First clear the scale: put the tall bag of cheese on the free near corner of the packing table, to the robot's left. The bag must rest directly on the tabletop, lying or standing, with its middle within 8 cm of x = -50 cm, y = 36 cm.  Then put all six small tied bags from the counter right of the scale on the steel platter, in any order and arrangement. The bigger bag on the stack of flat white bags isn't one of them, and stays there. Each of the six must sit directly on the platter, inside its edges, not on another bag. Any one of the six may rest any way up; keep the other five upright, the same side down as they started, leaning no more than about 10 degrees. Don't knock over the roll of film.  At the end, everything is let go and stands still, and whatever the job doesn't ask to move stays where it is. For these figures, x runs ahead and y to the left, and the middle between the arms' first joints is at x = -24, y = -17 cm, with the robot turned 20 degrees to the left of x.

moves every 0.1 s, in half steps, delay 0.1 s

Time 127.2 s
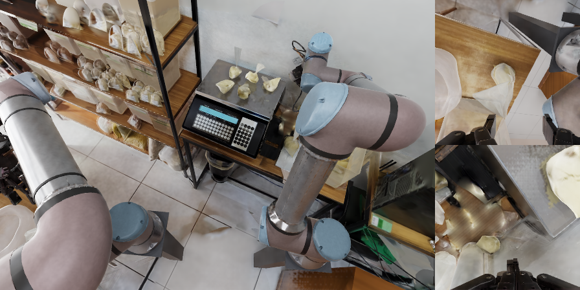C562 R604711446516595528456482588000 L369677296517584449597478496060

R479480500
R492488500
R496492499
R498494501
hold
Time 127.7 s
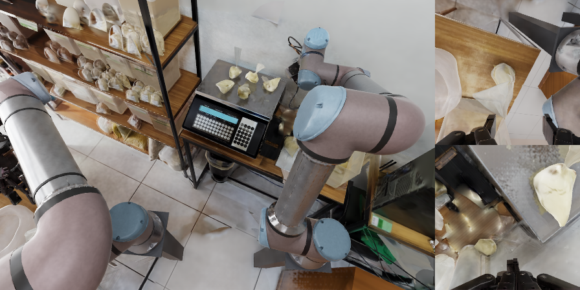C562 R601707446516595528456482588000 L369677296517584449597478496060

hold
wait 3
R502502499499498498500
R504506501499494496500
R509510504498488494500
R512518505497480490500
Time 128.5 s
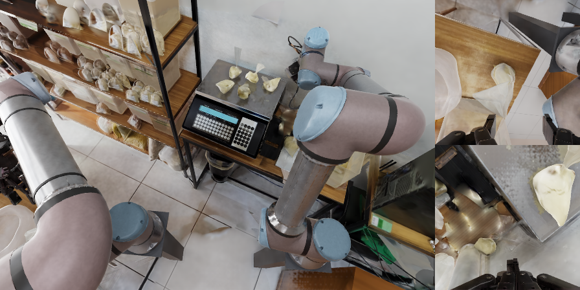C562 R601706446517594528455482587000 L369677296517584449597478496060

R516528506494472487500
R522534506493464483500
R527540507492456479500
R530546510489448476500
R534550511488442472500
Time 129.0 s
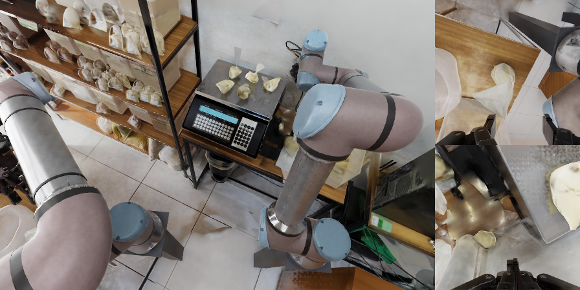C562 R603710447519594529441488579000 L369677296517584449597478496060

R536554511486436471500
R538558510483432467500
R540562510482430465500
R542564509480426464500
R543566507477424463500
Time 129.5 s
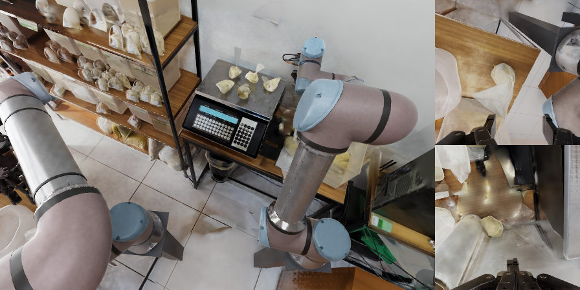C562 R609717449525592530417504555000 L369677296517584449597478496060

R543566507477424463500
R543566505475424461500
R542564503475424461500
R542564501473424462500
R541562499473426464500
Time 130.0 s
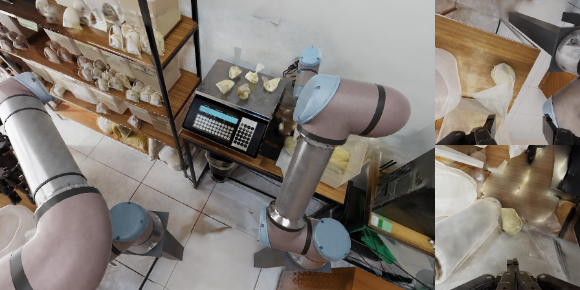C562 R615726451531590530405527517000 L369677296517584449597478496060

R539560498472430466500
R536558496472434466500
R534554495473438468500
R531550493476444471500
R529546492476450473500
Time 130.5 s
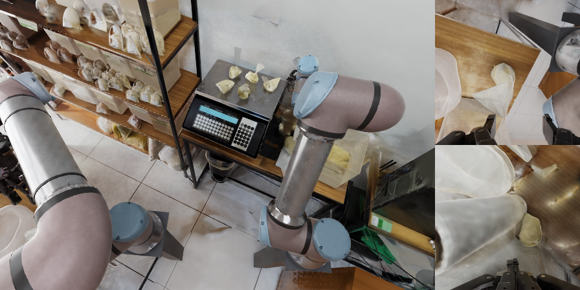C562 R621734451536588530413543478000 L369677296517584449597478496060

R525542491479456477500
R521536492482462480500
R517530493486470485500
R511522495489478489500
R507516496492486494500
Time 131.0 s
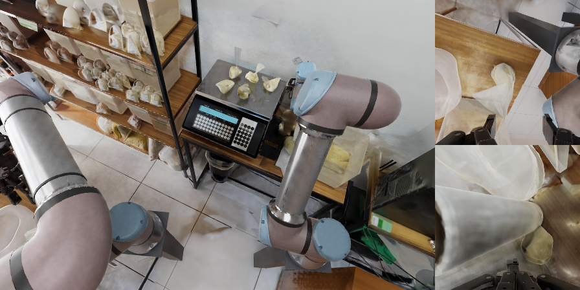C562 R624739450540587530426550455000 L369677296517584449597478496060

R505512495495492497500
R503510495
R501508496
R499508496
R499506498
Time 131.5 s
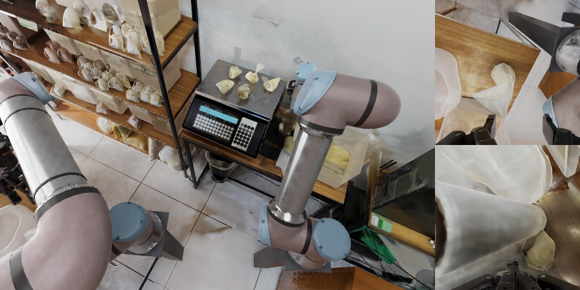C562 R625740450540586530429550451000 L369677296517584449597478496060

R499504498
hold
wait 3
R500510500
R502520499
R502530499
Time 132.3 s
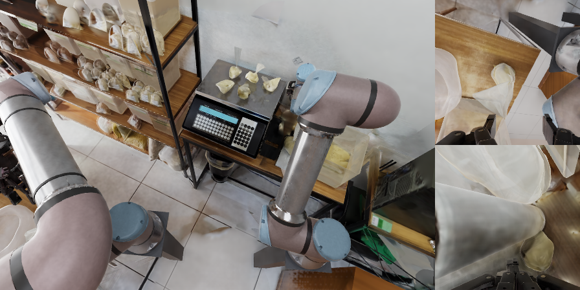C562 R625741450540587530429550450000 L369677296517584449597478496060

R502534499
R502530499
R502530499
R502528499
R502526499
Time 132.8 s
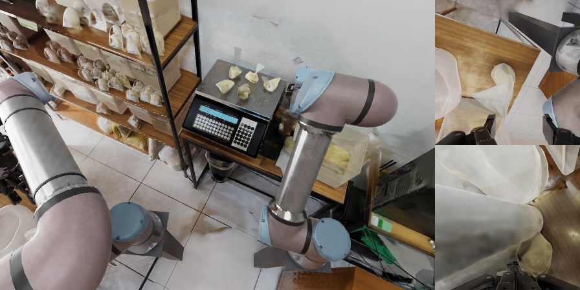C562 R625746450540587530429550451000 L369677296517584449597478496060

R502520501
R502520501501502498500
R502518501
R502518501
R500516500
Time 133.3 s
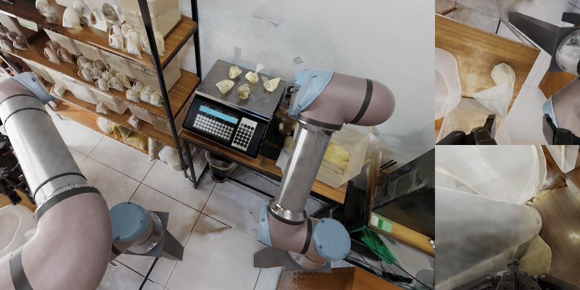C562 R626750449541586530429550451000 L369677296517584449597478496060

R500514500
R500514500
R500514500
R500512500
R500512500
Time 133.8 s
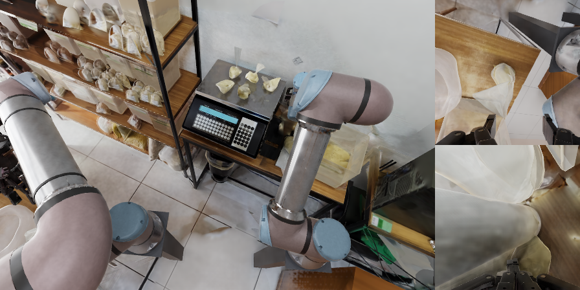C562 R626752449541586530429551452000 L369677296517584449597478496060

R500510500
R500510500
R500508500
R501508502
R501508502
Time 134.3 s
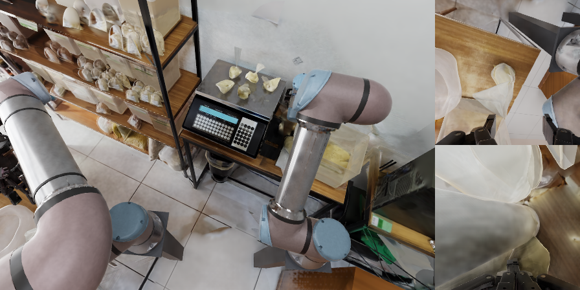C562 R626753449541586530429551452000 L369677296517584449597478496060

R501508502
R501506502
R501506502
R501506502
R501506502
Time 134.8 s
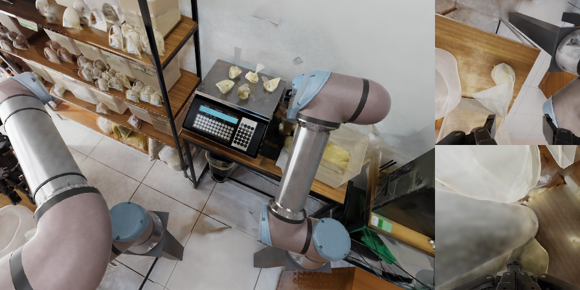C562 R626755449541586530429551452000 L369677296517584449597478496060

R501506502
R501504502
hold
hold
hold
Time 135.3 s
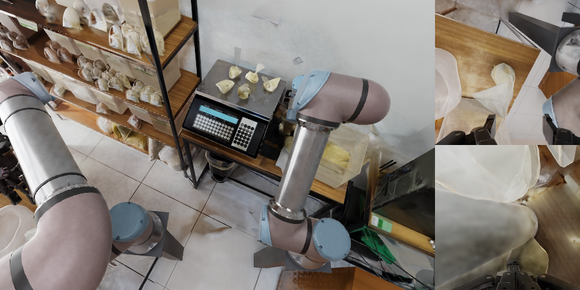C562 R626756449541586530429551452000 L369677296517584449597478496060

hold
R501500502498498501500
R503500503
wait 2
R498500501499498502500
R495500497
R493500496499498504500
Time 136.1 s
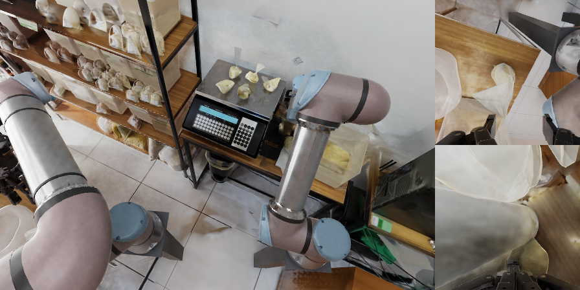C562 R626756449540587530429550451000 L369677296517584449597478496060

R490500494
R490498492497498505500
R490498494
R492498494
R493498496499498504500
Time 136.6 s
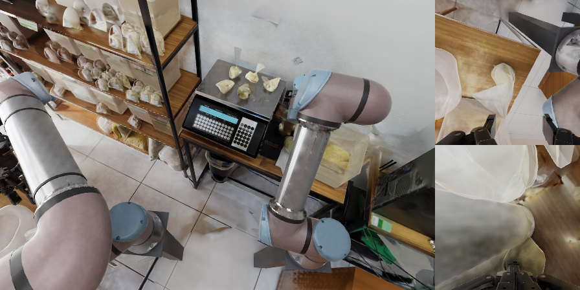C562 R625756449538588529428548450000 L369677296517584449597478496060

R493498496
R493498496499498504500
R493498496497500505500
R493498496
R493498496497500505500
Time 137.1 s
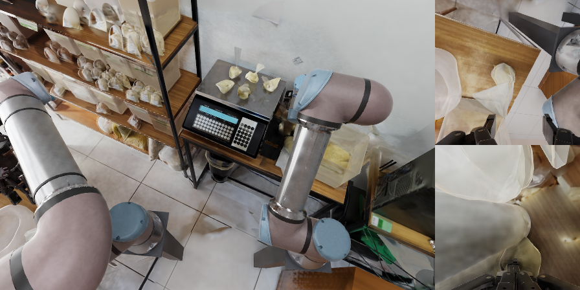C562 R624756448536589529427546449000 L369677296517584449597478496060

R493496496
R493496498499498504500
R493496498
R495496497
R496496499
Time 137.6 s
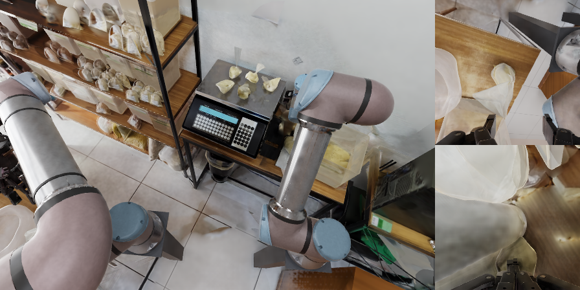C562 R623756447534590528426544448000 L369677296517584449597478496060

R498496501
hold
R500500500
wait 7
R498492499499504502500
R497482497499506502500
R495478497497512505540
R494474502497514505540
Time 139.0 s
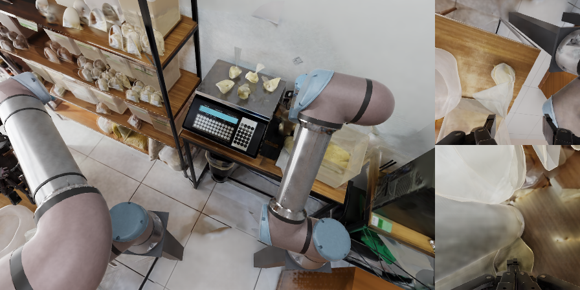C562 R622756446533590527426543449000 L369677296517584449597478496060

R495478504499512504540
R495484504499508502540
R497488503501504502540
R497492503501502502535
R499494502500502500520
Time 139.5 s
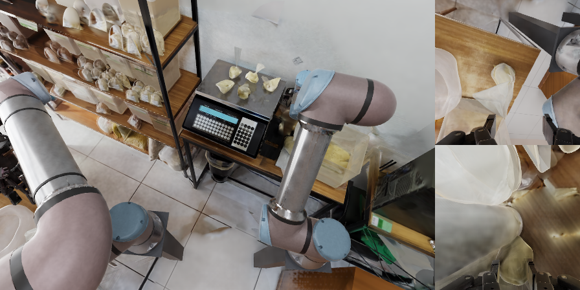C562 R622754446533591524422541452038 L369677296517584449597478496060

R499494502500500500517
R499496502500500500514
R499496502500500500506
hold
hold
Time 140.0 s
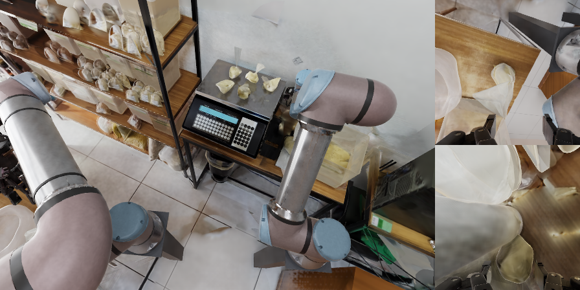C562 R622753447533591524422541452057 L369677296517584449597478496060

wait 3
R500512500
R500522500
R500532500
R500542500
R502542501
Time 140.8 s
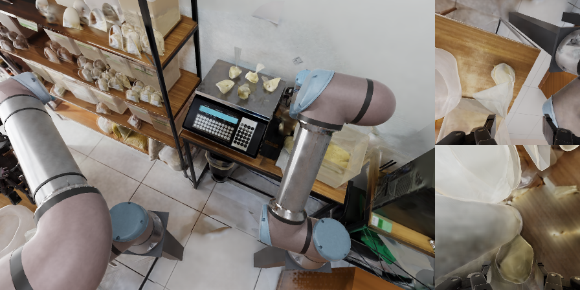C562 R622754447533591524422541453057 L369677296517584449597478496060

R502542501
R502538501
R502534499
R495528495499496504500
R487522489498494509500
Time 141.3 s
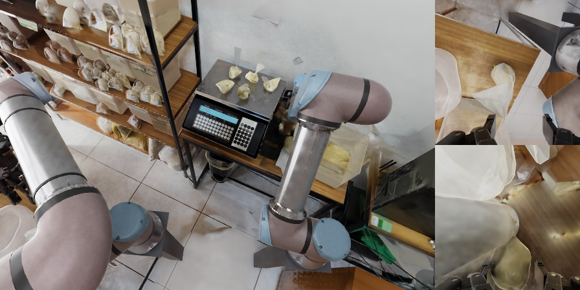C562 R622760447533591524422541453057 L369677296517584449597478496060

R481518484497492513500
R476518480494492516500
R473516478494490516500
R471514477492490517500
R470514475493490519500
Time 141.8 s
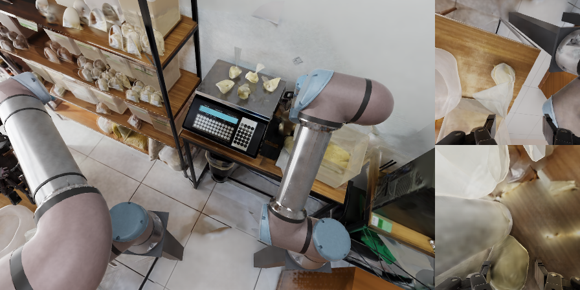C562 R619761446527593525422536449057 L369677296517584449597478496060

R470514473491490519500
R475514476492492515500
R475514476492492515500
R477514475492492515500
R477514475491494513500
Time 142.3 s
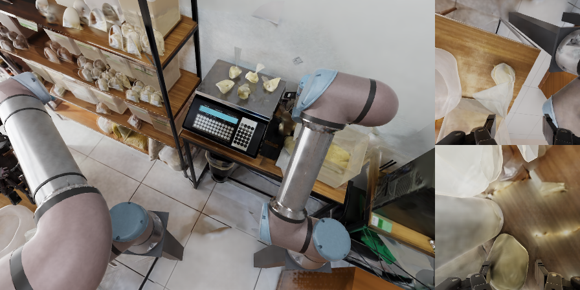C562 R616761444519595524422529445058 L369677296517584449597478496060

R477514475491494513500
R479514475491494513500
R479514477493494512500
R479514477492494510500
R482514478492494510500
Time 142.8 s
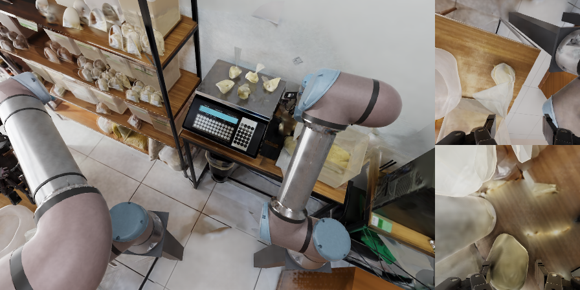C562 R614760443513597522422524442058 L369677296517584449597478496060

R482514478492494510500
R484514480492496510500
R484514480492496508500
R485514481494496508500
R486514481494496508500
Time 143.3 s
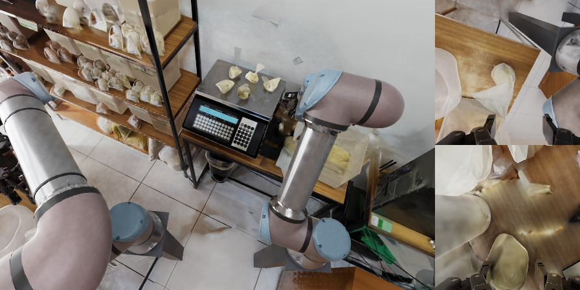C562 R612760441509597521423520440058 L369677296517584449597478496060

R487514483493498506500
R487514483493498506500
R487514483493498506500
R487514483493498506500
R487514483494496508500
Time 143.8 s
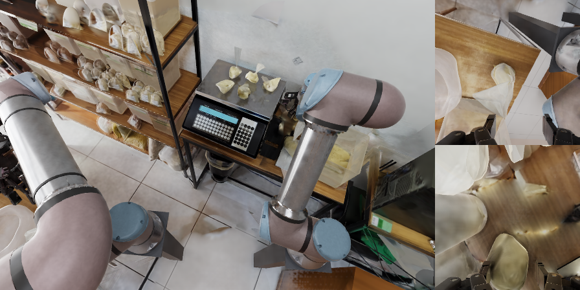C562 R611760441506598520423518438058 L369677296517584449597478496060

R487514483494496508500
R487514483494496508500
R487514483494498508500
R489514482493498506500
R489514484495498505500
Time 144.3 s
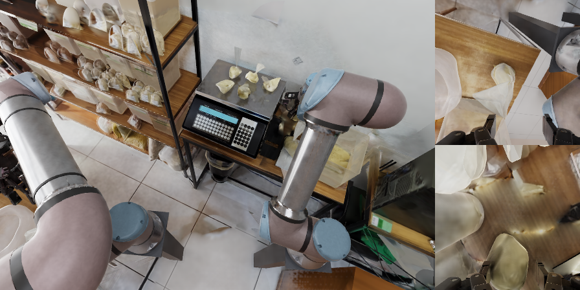C562 R610760440503598519424515437058 L369677296517584449597478496060

R492514486495498504500
R494514485
R494514487
R494514487
R494514487
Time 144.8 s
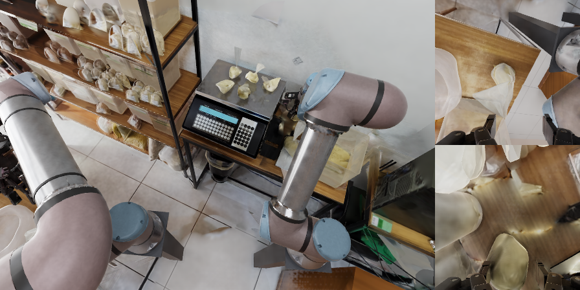C562 R609760440502598519424514436058 L369677296517584449597478496060

R494514487
R494514487
R496500495498500501500
R502480508
R507474511502500499521
R510468514500502500521
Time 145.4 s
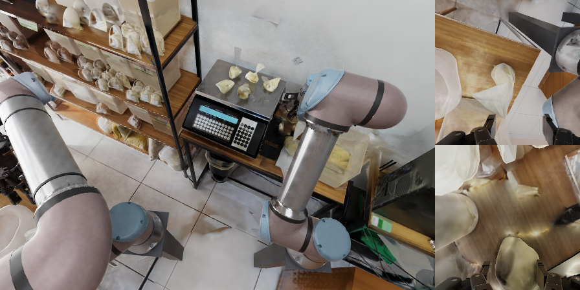C562 R609760439502598517424513436057 L369677296517584449597478496060

R509474512498502501521
R511482509497502503521
R510490506497502503514
R510494506
R507496504
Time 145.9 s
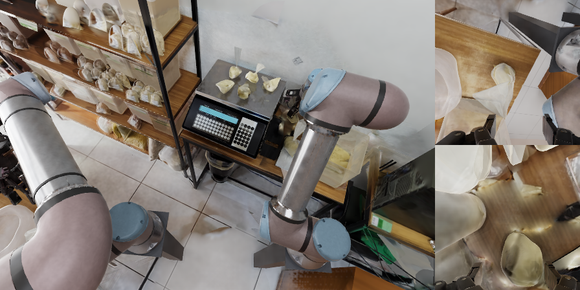C562 R610757440502599516424512436078 L369677296517584449597478496060

R505498503
hold
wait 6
R489504497494506510500
R480508495488510518500
R474514495486514525500
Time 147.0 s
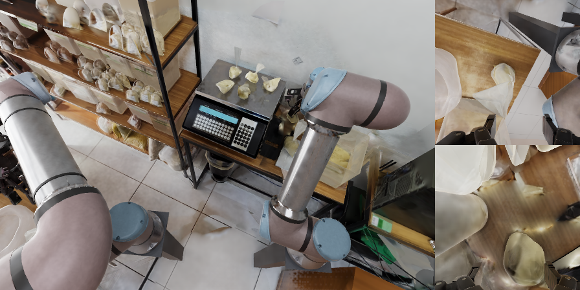C562 R610756441500599516423510437078 L369677296517584449597478496060

R469520494483514528500
R476526494487512520500
R482532497492508515500
R489536499494504508500
R496538499
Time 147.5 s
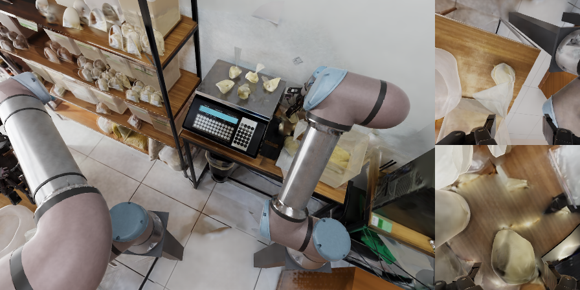C562 R607760440489599509419497442078 L369677296517584449597478496060

R498536499
R500534500
R500526500500500500460
R500518500500500500460
R500510500500500500460
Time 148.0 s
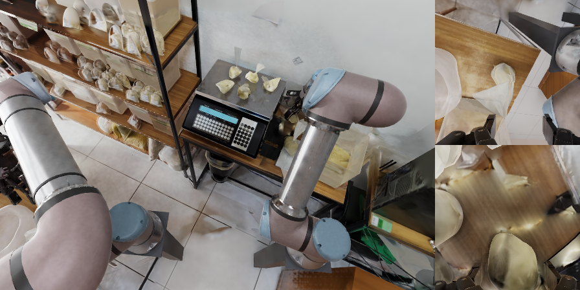C562 R606765440488599508419495442078 L369677296517584449597478496060

R500506500
R500504500500500500460
R500502500500500500460
R500502500500500500460
R500502500500500500460
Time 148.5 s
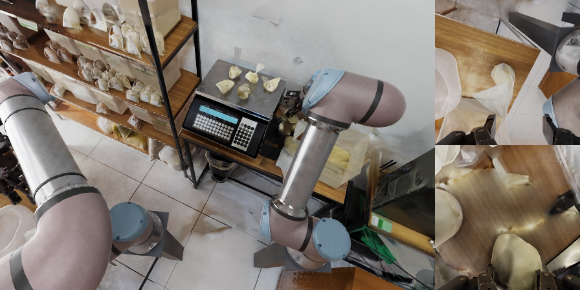C562 R606765440488599508419495442045 L369677296517584449597478496060

R499492498500500500460
R499482498
R499452498
R499424498
R500390500
R500366500
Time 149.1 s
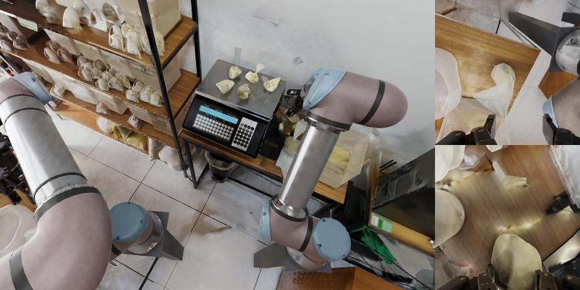C562 R606761440488599508419495442045 L369677296517584449597478496060

R501342502
R501326502
R498316501
R498356501
R496354501
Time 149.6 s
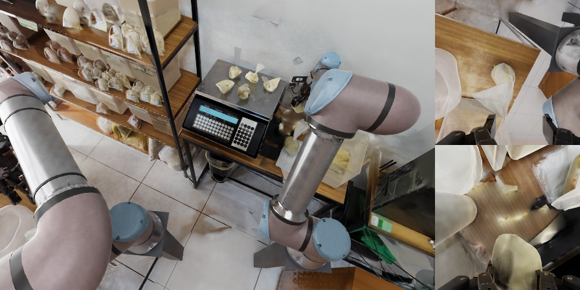C562 R606739440488599508419495442045 L369677296517584449597478496060

R474356503
R454348506
R418354510
R392362513
R408398511
